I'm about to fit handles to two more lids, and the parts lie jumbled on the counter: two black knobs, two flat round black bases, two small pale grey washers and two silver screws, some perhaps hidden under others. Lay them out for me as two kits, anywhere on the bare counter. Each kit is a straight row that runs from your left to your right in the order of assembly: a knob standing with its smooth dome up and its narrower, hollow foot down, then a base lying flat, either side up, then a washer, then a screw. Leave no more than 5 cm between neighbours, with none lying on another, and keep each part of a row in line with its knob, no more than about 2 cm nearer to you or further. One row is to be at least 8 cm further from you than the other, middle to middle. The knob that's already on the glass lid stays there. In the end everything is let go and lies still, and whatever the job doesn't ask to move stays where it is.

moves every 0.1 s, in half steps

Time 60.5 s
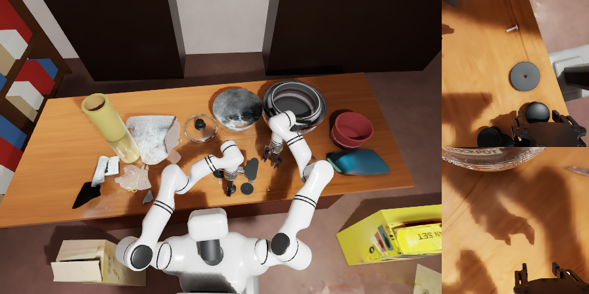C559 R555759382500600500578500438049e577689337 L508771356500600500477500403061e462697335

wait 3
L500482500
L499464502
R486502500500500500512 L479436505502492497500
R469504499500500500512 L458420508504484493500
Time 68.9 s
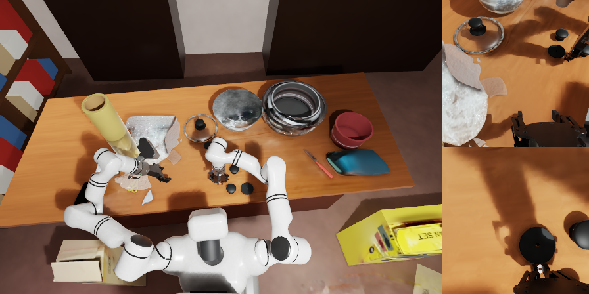C559 R496775365500600500600500503014e543699343 L436752367534591525560500420061e383707311

R501504498500500500487
R501506498
R501506498
R501504498
R501504498
R501506498
R501506498
R501504498
R501504498
R501506498
R501506498
R504490498
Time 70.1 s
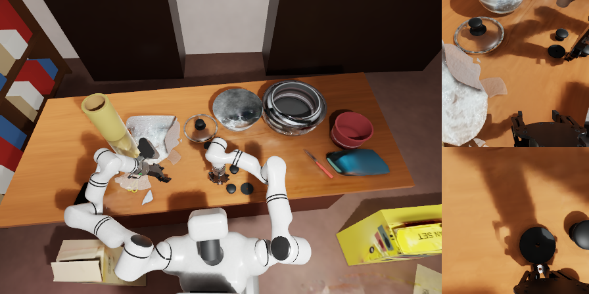C559 R496775365500600500600500503014e543698343 L436752367534590525560500420061e383707311

R504476498
R527452496
R547438495
R582446493
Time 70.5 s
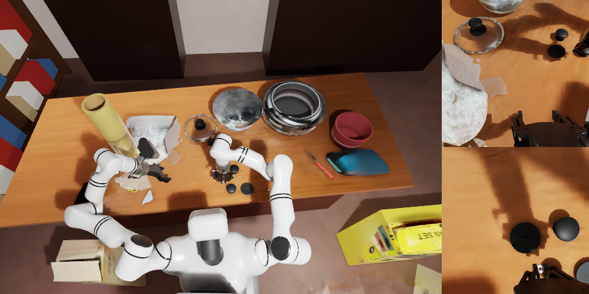C559 R500767364500600500600500503014e547695344 L436752367534590525560500420061e383707311

R602460489
R620480487
R625494485
R625506483
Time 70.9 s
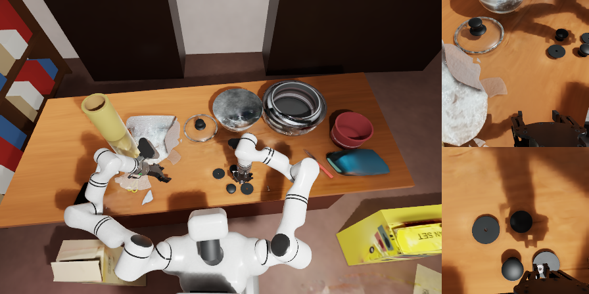C559 R524763360499600500600501504014e570694340 L436752367534590525560500420061e383707311

R619510484
R595526487
R574538490
R541544493
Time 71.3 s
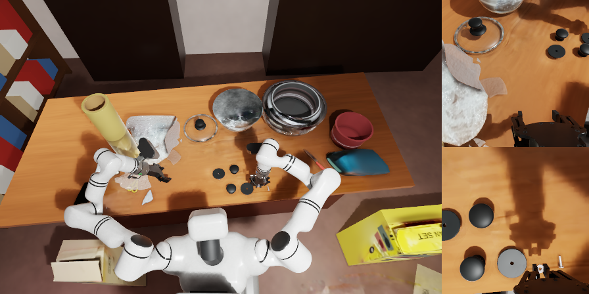C559 R541768358500600500600500503014e584698333 L436752367534590525560500420061e383707311

R519544496
R504536498
R501526498
R500514500500500500514
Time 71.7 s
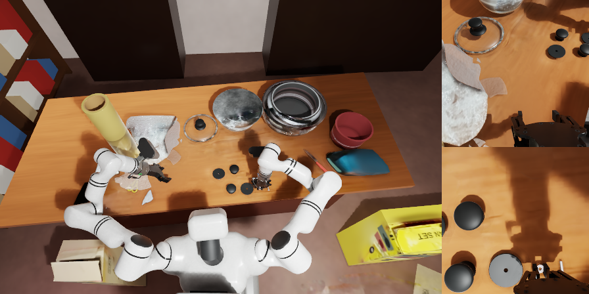C559 R542774358500600500600500502014e586701331 L436752367534590525560500420061e383707311

R501506498500500500511
R500502500500500500508
hold
hold
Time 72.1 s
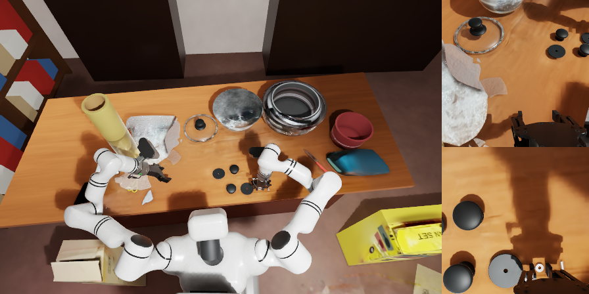C559 R542775358500600500600500502024e586701331 L436752367534590525560500420061e383707311

hold
R497486501
R494470501
R463450512
R436442520
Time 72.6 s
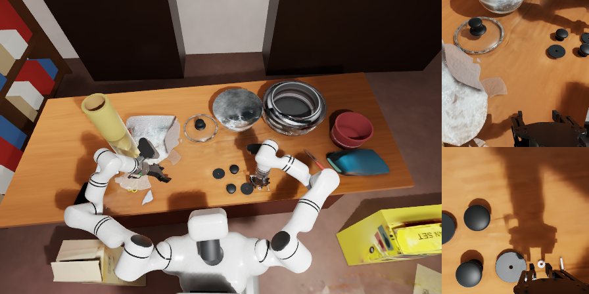C559 R538768359500600500600500501024e581698334 L436752367534590525560500420061e383707311

R397458527500498500538
R380480532500498500538
R364494534500496500526
R358496535500498500507
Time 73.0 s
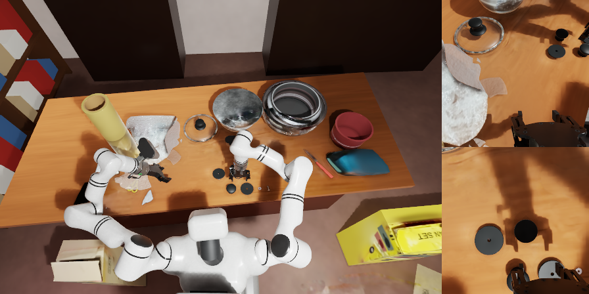C559 R515764366500600500600500501061e560694342 L436752367534590525560500420061e383707311

R369504530
R384508526
R422512515
R449512507
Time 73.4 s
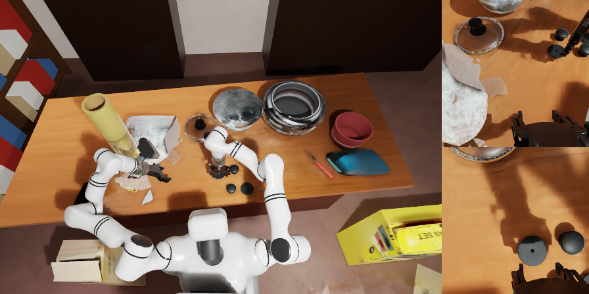C559 R495766371500600500600500502061e539692343 L436752367534590525560500420061e383707311

R481508504
R493502500
hold
hold
R499502502500508500500
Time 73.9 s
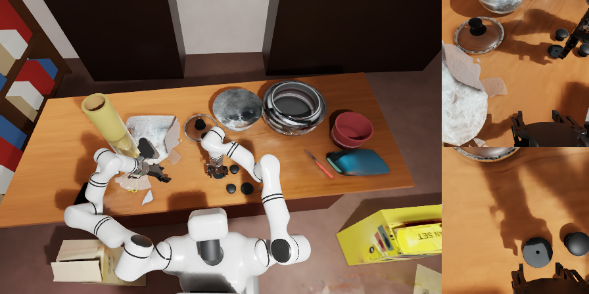C559 R493767371500600500600500501061e536692342 L436752367534590525560500420061e383707311

R497502501500518500500
R497510501500524500500
R496518499500524500500
R497528501500514500500
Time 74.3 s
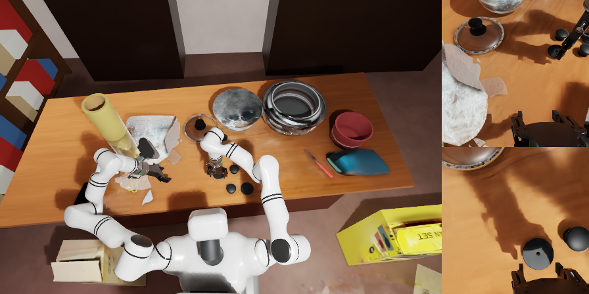C559 R493769372500600500599500486061e535694342 L436752367534590525560500420061e383707311

R500532500
R502526501
R502522504
R503512514
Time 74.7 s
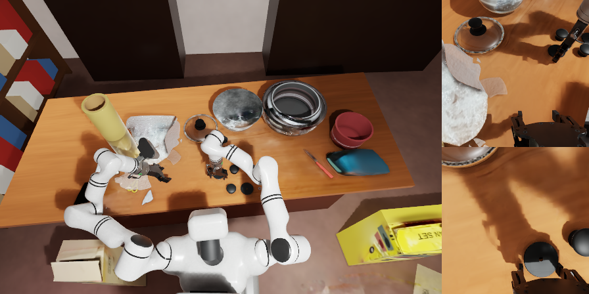C559 R493774372500600500599500485061e535696342 L436752367534590525560500420061e383707311

R504506519
R503504521
R501506520
R501504513
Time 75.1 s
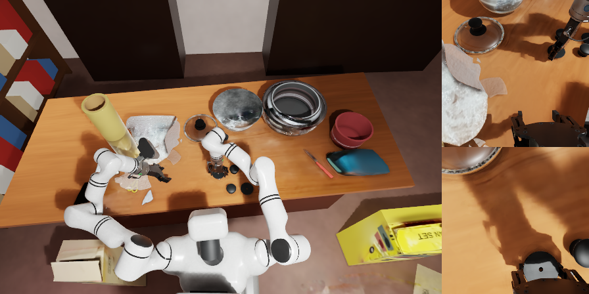C559 R494775376500600500599500485061e532696341 L436752367534590525560500420061e383707311

R502502508
R502504504500500500460
R501504503500500500460
R502504501500500500460
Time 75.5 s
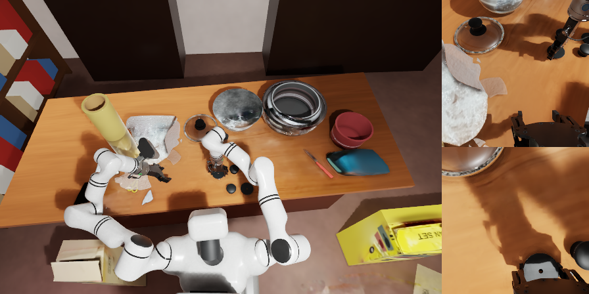C559 R493775377500600500599500485060e532696341 L436752367534590525560500420061e383707311

R502504501500500500460
R502504501500500500460
R502504501
R502504501
R502504501
R502504501
R502504501
R502504501
R502504501
R502504501
R502504501
R502504501
R504490501
R506478502
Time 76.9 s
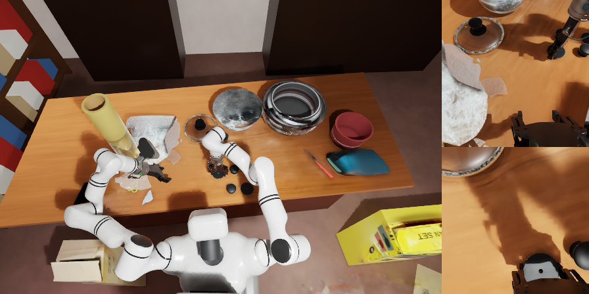C559 R494774377500600500599500485060e533695342 L436752367534590525560500420061e383707311

R531458504502486501490
R552444506506470502490
R589456514509460501490
R607472516511450502490
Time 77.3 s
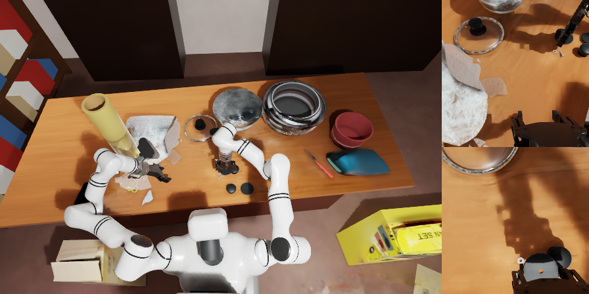C559 R505765378499600504599501512060e547693343 L436752367534590525560500420061e383707311

R620490515509450501490
R620498515509450501490
R605516513510456499490
R590526510508466498490
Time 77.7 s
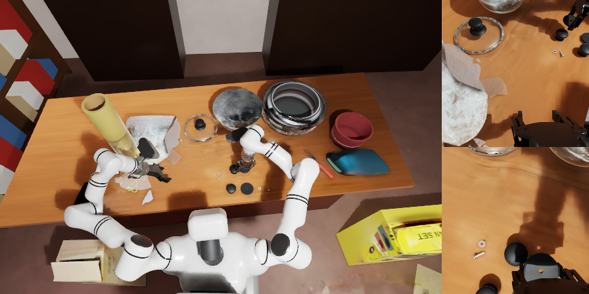C559 R527767381496599510588499547060e569695340 L436752367534590525560500420061e383707311

R553536504504480501490
R527538503
R507532500
R503524499
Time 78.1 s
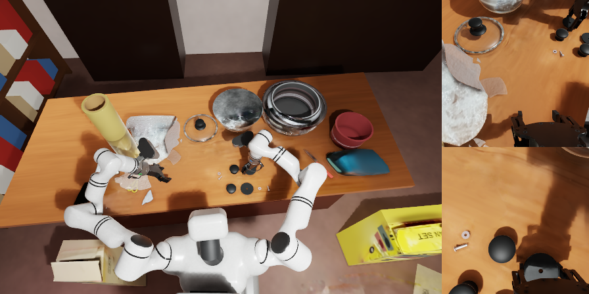C559 R532773382495599511586498551060e575699338 L436752367534590525560500420061e383707311

R498512499500498500514
R500506500
hold
hold
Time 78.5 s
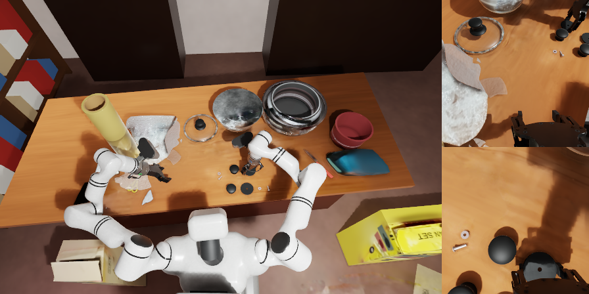C559 R532774382495599512585498552061e575700338 L436752367534590525560500420061e383707311

hold
hold
R498488499
R498474499
R475454498498500499500
